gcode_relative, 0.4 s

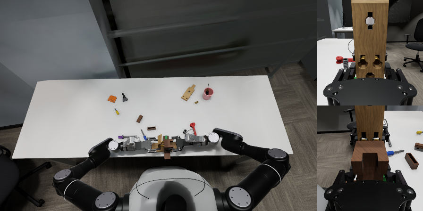R 304 -31 86, -1 97 -25, 100 1 -1, 48. L 303 47 103, 0 -100 0, -100 0 0, 48. Camera 59 29 1159, 43 0 -90, -5 -100 -2

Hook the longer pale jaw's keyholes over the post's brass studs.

T1 G91 G1 X0.0 Y0.0 Z0.0 A0.1 B-0.1 C0.0 S4.9
T2 G91 G1 X0.1 Y-7.0 Z-0.1 A0.0 B0.0 C0.0 S5.1
